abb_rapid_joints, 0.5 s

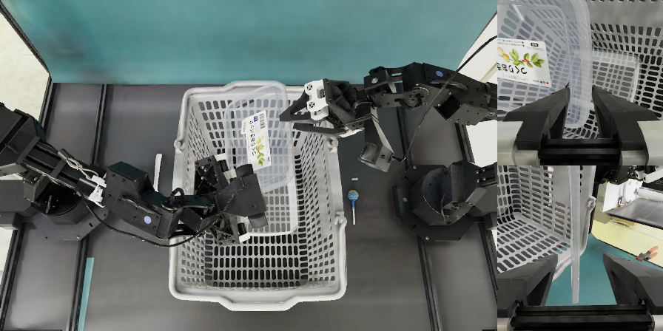R joints -9 -24 13 10 48 -109, 33 -77 386, 0 81 -59, -13 58 80, 43. L joints -26 5 -5 43 72 -42, -66 5 303, 45 -55 -70, -89 -28 -36, 22. Camera -313 3 992, 40 1 -92, 0 -100 -1
T_ROB_R: MoveAbsJ [-9.1,-23.7,13.0,10.1,47.8,-109.1], vmax, fine, tool0;
T_ROB_R: g_MoveTo 43.4;
T_ROB_L: MoveAbsJ [-25.8,4.8,-4.6,42.8,72.4,-41.9], vmax, fine, tool0;
T_ROB_L: g_MoveTo 21.7;

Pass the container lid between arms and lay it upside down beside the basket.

T_ROB_R: MoveAbsJ [-9.2,-18.9,9.9,10.9,49.3,-109.3], vmax, fine, tool0;
T_ROB_R: g_MoveTo 35.5;
T_ROB_L: MoveAbsJ [-26.0,3.0,-4.9,43.4,72.8,-42.2], vmax, fine, tool0;
T_ROB_L: g_MoveTo 0.0;
